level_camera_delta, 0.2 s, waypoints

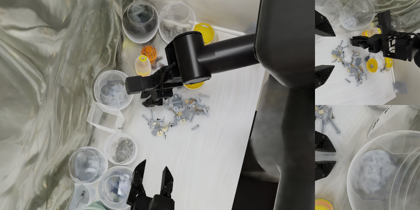R -42 1030 240, -36 93 -8, -23 0 97, 17. L -9 832 3, 10 63 77, 94 20 -29, 56. Camera 1049, 0 98 21, 100 0 0

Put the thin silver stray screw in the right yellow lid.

R500502496499501500499 L500500500500500500499
